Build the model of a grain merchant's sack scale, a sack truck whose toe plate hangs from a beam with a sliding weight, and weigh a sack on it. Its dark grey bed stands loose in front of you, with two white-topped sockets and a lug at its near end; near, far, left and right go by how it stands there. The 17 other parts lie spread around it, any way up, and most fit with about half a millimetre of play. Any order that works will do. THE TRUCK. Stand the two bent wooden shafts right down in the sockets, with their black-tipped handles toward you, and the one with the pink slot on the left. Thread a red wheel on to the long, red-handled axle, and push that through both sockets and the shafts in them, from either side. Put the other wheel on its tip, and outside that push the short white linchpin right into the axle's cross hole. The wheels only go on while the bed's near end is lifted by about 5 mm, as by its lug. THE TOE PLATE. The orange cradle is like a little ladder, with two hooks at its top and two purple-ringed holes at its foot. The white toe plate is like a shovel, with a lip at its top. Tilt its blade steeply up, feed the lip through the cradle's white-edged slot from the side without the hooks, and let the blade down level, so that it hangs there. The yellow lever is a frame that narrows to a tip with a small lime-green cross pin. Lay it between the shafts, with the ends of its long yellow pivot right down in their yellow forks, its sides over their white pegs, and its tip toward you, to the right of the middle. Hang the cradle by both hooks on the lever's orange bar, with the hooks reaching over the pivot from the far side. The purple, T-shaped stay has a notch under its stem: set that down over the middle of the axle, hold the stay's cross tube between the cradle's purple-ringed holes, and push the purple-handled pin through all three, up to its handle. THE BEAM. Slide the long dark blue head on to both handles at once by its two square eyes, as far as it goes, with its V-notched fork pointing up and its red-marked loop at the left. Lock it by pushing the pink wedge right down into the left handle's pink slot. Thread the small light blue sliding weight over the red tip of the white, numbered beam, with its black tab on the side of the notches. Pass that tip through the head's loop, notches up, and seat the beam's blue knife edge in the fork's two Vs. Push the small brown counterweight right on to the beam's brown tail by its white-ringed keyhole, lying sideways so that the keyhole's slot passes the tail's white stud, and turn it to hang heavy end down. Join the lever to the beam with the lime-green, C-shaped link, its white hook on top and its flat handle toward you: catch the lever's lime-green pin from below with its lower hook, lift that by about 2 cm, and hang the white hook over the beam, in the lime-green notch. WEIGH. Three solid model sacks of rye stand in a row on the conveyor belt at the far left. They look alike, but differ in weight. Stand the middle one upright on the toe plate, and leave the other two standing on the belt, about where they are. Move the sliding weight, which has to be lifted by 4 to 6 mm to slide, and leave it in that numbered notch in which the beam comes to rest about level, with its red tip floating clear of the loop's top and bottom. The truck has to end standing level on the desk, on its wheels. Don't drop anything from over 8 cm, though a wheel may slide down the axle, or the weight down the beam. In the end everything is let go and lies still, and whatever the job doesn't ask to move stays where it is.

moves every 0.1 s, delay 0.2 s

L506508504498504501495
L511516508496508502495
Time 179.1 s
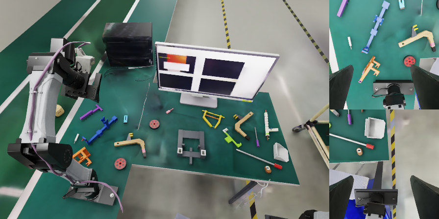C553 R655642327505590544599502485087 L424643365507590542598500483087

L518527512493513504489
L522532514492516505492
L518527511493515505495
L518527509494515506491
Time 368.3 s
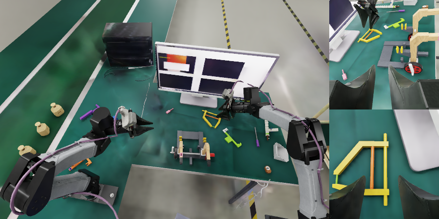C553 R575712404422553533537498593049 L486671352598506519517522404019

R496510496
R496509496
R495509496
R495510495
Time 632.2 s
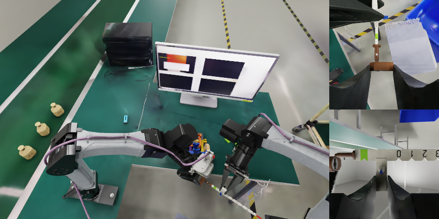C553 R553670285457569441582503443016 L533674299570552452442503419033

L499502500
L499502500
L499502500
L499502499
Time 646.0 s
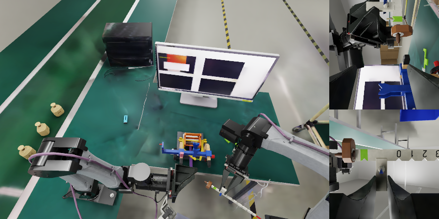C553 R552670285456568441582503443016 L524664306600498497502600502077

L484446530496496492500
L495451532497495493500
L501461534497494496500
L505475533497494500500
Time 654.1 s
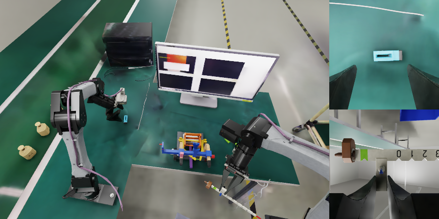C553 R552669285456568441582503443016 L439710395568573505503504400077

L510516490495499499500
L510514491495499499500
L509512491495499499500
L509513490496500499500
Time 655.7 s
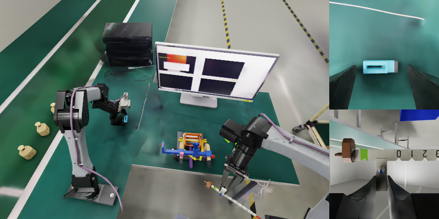C553 R552669285456568441582503443016 L443718393569572502505499400077

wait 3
L500498500
L499498501
hold
L500498501
L500498500501501500460
L500498500501501500460
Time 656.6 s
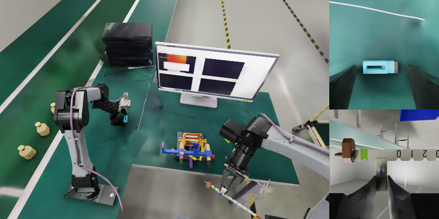C553 R552669285456568441582503443016 L443718393569572503505498400077

L499498501501501500460
L500498500500500500460
L500498501501500500460
L499498501501500500460
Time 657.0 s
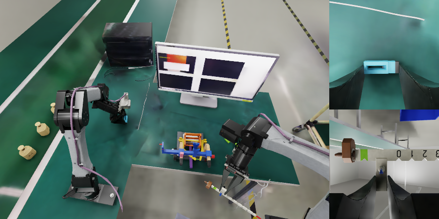C553 R552669285456568441582503443016 L443718393569572503505498400050

hold
hold
hold
L500498501
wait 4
R505505498503496501490 L500487500
R510509496505492502490 L500476499
R515514493508487502490 L496464500
R520519491509485502490 L492456504503499501490
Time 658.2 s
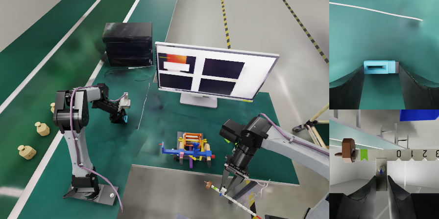C553 R553670285457568441583505445016 L443716391569572501505496400050

R523521490510483502490 L489452507504499502490
R523520489510482502490 L487453504504499502490
R523519490510481502490 L484456501504499503490
R523519490510481502490 L484458497504499503490
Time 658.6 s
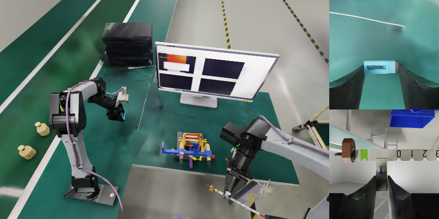C553 R558674283464571440590509457016 L442702388569572500505495400050

R519516493508485502490 L487469501504499503490
R520516493508485502490 L493470497503499505490
R522516493507484502490 L497469491500499507490
R524518492508482502490 L500464485499498509490
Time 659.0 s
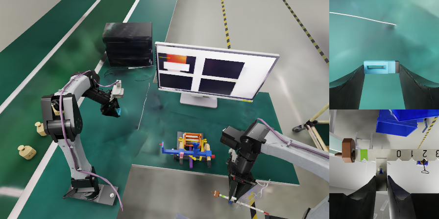C553 R563678281471575440595513470016 L439690386567574501506496400050

R519515494507485501490 L500471493501498508490
R522516494507483502490 L510478491500496512490
R526518493508480502490 L518484487497493516490
R525518493507481502490 L519488485495492516490
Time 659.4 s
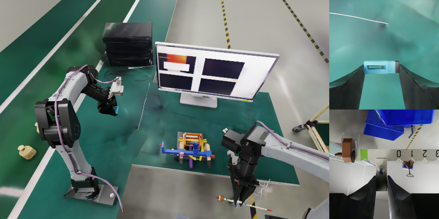C553 R568682279477577440597516484016 L440680380561579501506497400050

R527518494507479502490 L521491485496487516490
R529519495507477502490 L523497487498483517490
R526517496507480501490 L519501487497483515490
R527517497506479502490 L520500487499479513490
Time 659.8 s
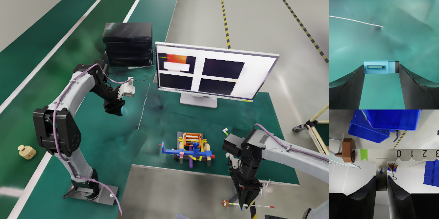C553 R575686278486579441598519502016 L451674375549587505509501400050

R530517497506478502490 L523500490502477511490
R528516497505479501490 L522500490502478510490
R528515497505478501490 L523498489503476506490
R529515498505476501490 L524497490506474503490
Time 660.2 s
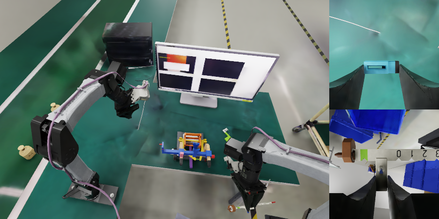C553 R581690277494581442596521521016 L462671369539591515521507403050

R527514498505478501490 L521497491505476502490
R524512499506477502490 L521494489506475498490
R522511500506476502490 L523493490507474496490
R519509500506479501490 L519495491506477496490
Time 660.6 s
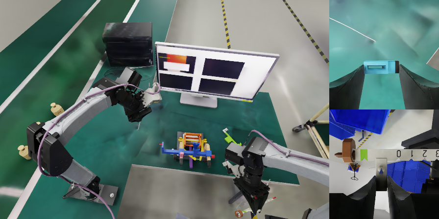C553 R587693276503583444589523539016 L472669364536588529537515408050

R517508501507478501490 L520492491506477493490
R515507501507477501490 L522491490506476490490
R513506501506481501490 L517493492505480491490
R513506503507479501490 L517491490504479488490
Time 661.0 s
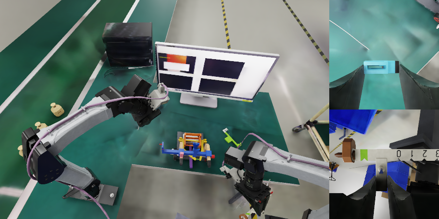C553 R589694275511586450579523557016 L482666357539582541551518416050

R513506504508477501490 L519490489505478486490
R512506503507481501490 L515493491504482489490
R512505505507479501490 L515490490503482486490
R512505505508477501490 L517488489503481483490
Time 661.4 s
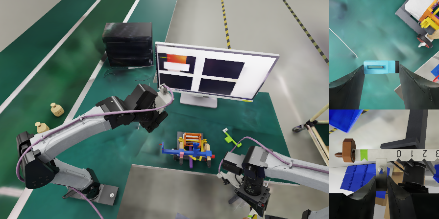C553 R590694275516588456567522570016 L489663351545575549562514423050

R512505506508473501490 L521485483502481479490
R511504507509472501490 L520483481501480477490
R511504509509471501490 L518483482499480476490
R509503510509471501490 L516483482498481476490
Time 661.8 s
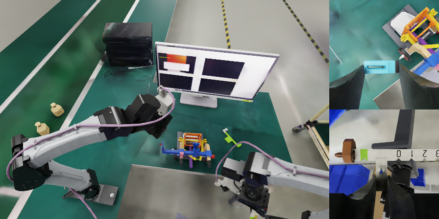C553 R591694276522592467547520586016 L498657342554562557572500431050

R509502511509471500490 L514483483496482475490
R508502511510471500490 L513483483495483475490
R506501512510471500490 L511483483494483475490
R505500513510471500490 L510483483493484475490
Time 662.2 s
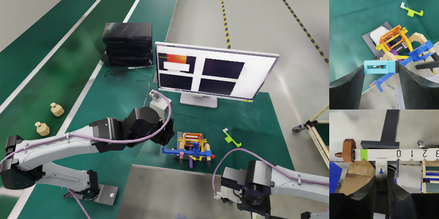C553 R591694276527594478521516596016 L504651332563549561576478439050

R504500513510471500490 L507482483492485474490
R502499513510470500490 L506482484492486474490
R501498513511470500490 L504482484491487474490
R500497514511471500490 L503483484490488475490
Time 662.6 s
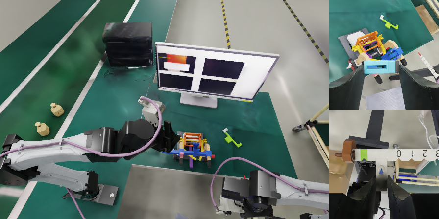C553 R590692277528596492494510599016 L508644323570536562571453447050

R498496513511471500490 L501484485489488475490
R497495513512471500490 L500483486488489475490
R494494512512471500490 L498484486487490476490
R493492512513471500490 L498485487486490476490
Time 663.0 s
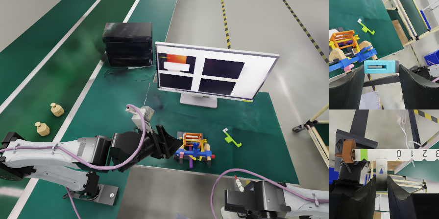C553 R587690278526596506466503594016 L510637314575523562557430457050

R492491511513472500490 L498487487485491476490
R490490511513472500490 L498489489485491477490
R488488511514472501490 L499494490484492477490
R486486510514472501490 L501498492484493477490
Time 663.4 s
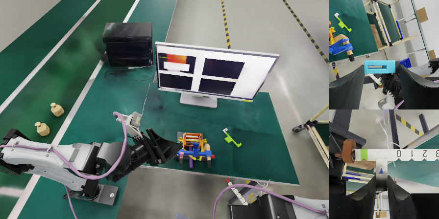C553 R584688278521596519441496581016 L509631307578513561538413470050

R481481516515472501490 L507512495483494479490
R477477522516473500490 L512523497483494480490
R475473528517476500490 L515536504487495485490
R475471532518479498490 L517545510491496492490
